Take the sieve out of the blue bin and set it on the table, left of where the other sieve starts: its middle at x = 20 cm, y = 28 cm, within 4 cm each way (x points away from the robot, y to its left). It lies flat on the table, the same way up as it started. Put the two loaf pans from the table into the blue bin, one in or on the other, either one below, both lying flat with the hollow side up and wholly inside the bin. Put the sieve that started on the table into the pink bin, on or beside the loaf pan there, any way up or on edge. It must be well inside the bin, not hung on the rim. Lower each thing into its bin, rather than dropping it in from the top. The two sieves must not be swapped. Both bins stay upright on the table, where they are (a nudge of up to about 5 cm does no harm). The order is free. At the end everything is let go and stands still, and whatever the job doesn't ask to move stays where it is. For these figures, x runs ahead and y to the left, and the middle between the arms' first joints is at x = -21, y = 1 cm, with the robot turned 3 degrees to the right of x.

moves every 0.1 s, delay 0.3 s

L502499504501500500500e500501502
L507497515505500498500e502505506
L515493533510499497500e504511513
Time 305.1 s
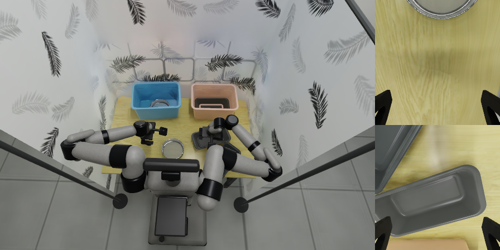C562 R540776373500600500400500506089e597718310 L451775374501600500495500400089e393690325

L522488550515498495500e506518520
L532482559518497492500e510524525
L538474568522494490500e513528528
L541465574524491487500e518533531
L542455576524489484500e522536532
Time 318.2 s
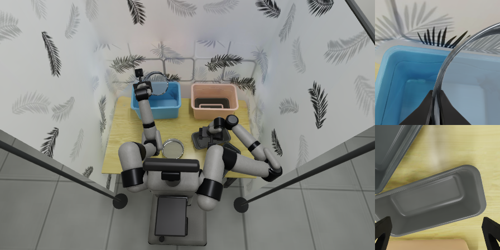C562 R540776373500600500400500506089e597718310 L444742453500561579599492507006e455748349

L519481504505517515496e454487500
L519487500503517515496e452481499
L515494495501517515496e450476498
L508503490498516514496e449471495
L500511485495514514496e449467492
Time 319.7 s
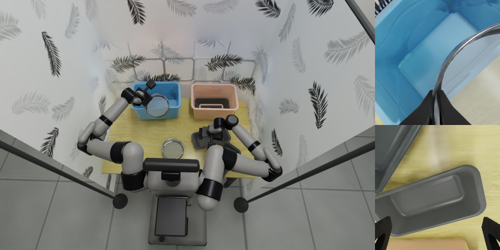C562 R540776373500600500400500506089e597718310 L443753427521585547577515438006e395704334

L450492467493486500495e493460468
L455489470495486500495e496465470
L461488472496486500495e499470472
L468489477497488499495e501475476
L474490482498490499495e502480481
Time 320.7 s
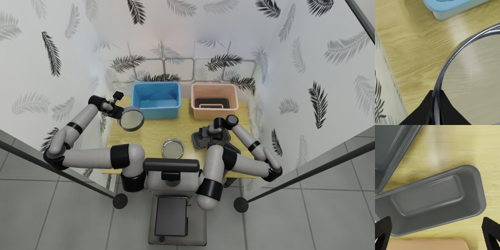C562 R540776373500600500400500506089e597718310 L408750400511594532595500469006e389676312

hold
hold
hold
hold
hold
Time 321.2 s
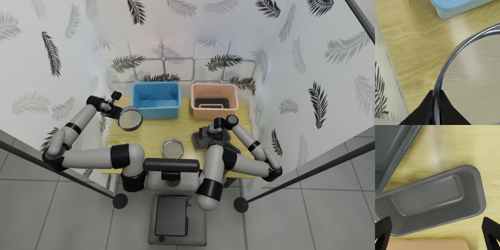C562 R540776373500600500400500506089e597718310 L408750400511594533595500469006e389676311

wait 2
L501513501
L500527502
L499538500
L500542499
L497539501
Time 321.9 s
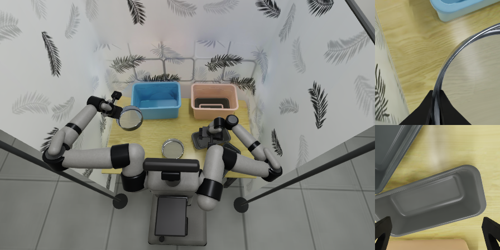C562 R540776373500600500400500506089e597718310 L408753401510593534595501469006e388678312

L497538502
L497539502
L498540501
L498540500
L499540500
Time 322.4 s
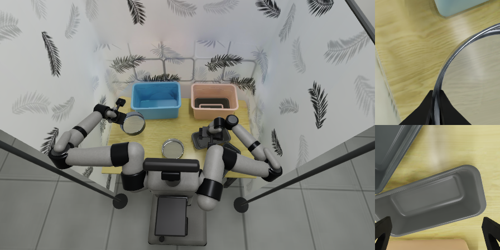C562 R540776373500600500400500506089e597718310 L408772402511593534595500469006e388687316

L499540501
L499540500
L499540500
L500537500
L500525500
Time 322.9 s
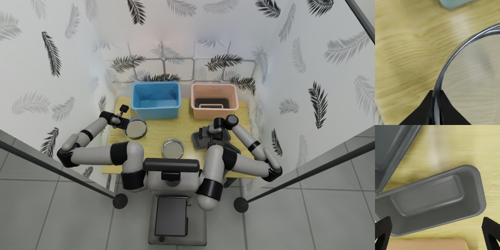C562 R540776373500600500400500506089e597718310 L408789403510594534595500469006e388697320

L501519501
L499517502
L499518502
L500518498
L500513499
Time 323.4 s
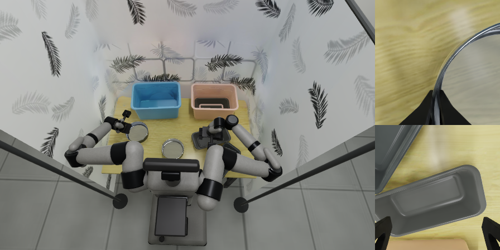C562 R540776373500600500400500506089e597718310 L407803404510594534595501470006e389707323

L500509501
L499508501
L499508500
L499508499
L499507500
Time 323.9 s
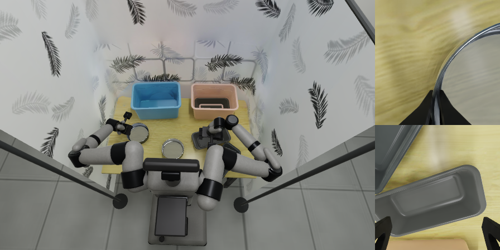C562 R540776373500600500400500506089e597718310 L408808404510594533595501469006e390711324

L499507500
L499506499
L499504499
L499502500
L498502500
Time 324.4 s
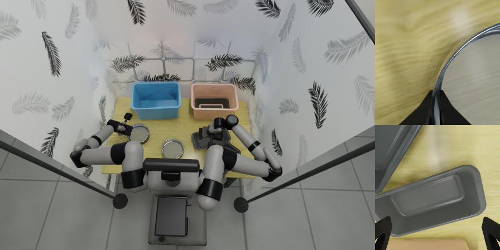C562 R540776373500600500400500506089e597718310 L408811404510594533595501470006e390713324

L498501500
hold
hold
hold
L500500500500500500535
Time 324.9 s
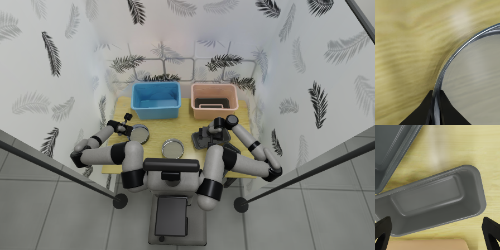C562 R540776373500600500400500506089e597718310 L408812404510594533595500469006e391713324

L500500500500500500535
L500500500500500500528
L500500500500500500508
hold
hold
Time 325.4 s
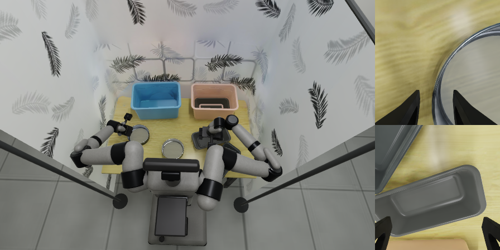C562 R540776373500600500400500506089e597718310 L408812404510594533595500469039e390713324

hold
L499489496
L498478492
L501463490500500504500
L503454491500500509500
L517450494499500514500
L520451496499502517500
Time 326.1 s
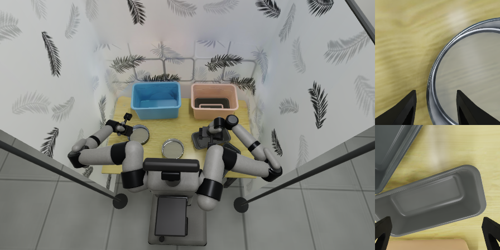C562 R540776373500600500400500506089e597718310 L408805401510594533595501469039e390707324

L519471499500501511500
L506479506502500508500e535440529
L493474516505500509500e526455519
L491474520506500507500e515472509
L497483515505500503500
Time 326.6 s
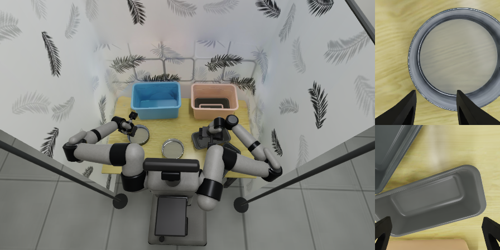C562 R540776373500600500400500506089e597718310 L417795394497596527594511468039e393693326

L499497502
L499503496
L499501498
L499501498
L500501498
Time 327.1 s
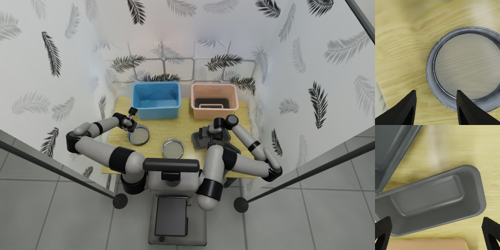C562 R540776373500600500400500506089e597718310 L415787400492594533593519469039e398684330

L500501498
L500501498
hold
hold
hold
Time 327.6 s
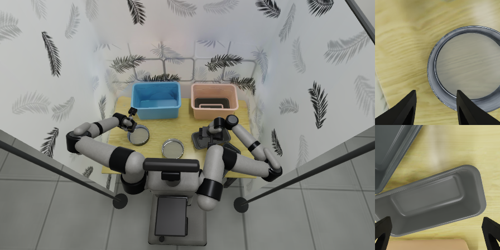C562 R540776373500600500400500506089e597718311 L415787400491594533593520469039e398684330

hold
R497501502499502502500e499502501
R489502506496507507500e497506504
R477504512492514513500e493511509
R464504519489520519500e489516515
R453505525486524523500e484519520
R445507528483525524500e479519526
R438509528481525521500e475517531
R434510526480523517500e470513535
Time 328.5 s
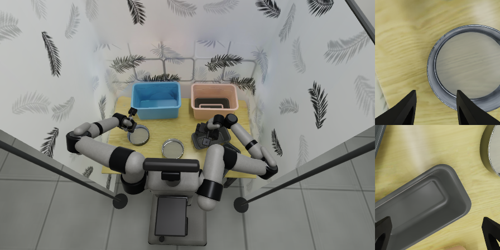C562 R528779379475596488408481534089e592723317 L414788399491594533593520469039e398684330

R433513521479521513500e467509537
R437518516480518507500e465504536
R444521511483515501500e465500534
R454521507486512497500e467496530
R465519505489510495500e471493525
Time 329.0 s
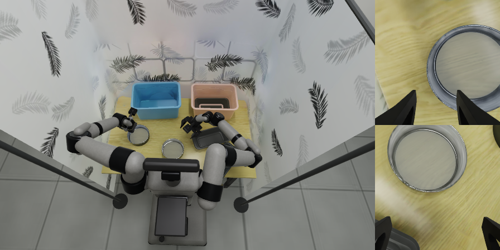C562 R499790389444578472436481575089e580729332 L415788399491594533593519469039e398684330

R476515503493507494500e477493519
R485508503497504496500e486495511
R493501503e494498505
R498500502
hold
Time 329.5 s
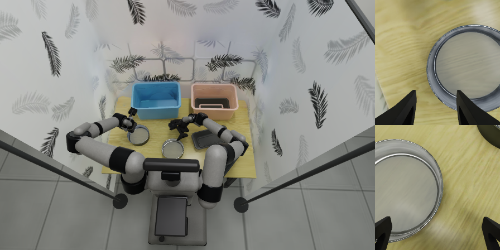C562 R483799391445576466448500585089e568728343 L415788399491594533593519469039e398684330

hold
hold
R497505499500500500460
R494509496500500500460
R493509495500500500465
R493511494500500500485
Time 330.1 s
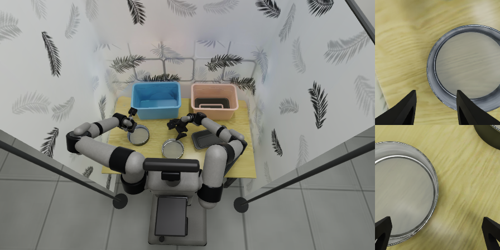C562 R483800391445577467448500586075e566728344 L415788399491594533593519469039e398684330

R494512496
R494513495
R493511495
R494509496
R495508497
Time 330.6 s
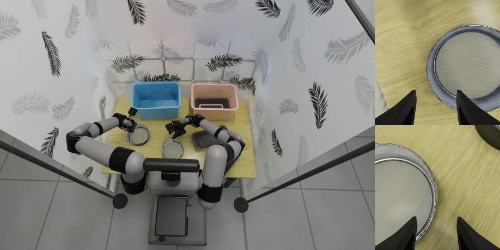C562 R480804389445576467449500586039e565730344 L415788399491594533593519469039e398684330

R496509496
R496509496
R496508496
R496506497
R496506498
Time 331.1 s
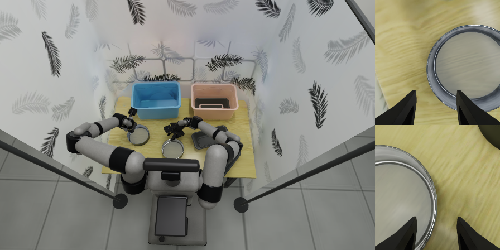C562 R477807388445576467449500586039e563732344 L415788399491594533593519469039e398684330

R498506498
R498505498
R497505498
R497506497
R497506497
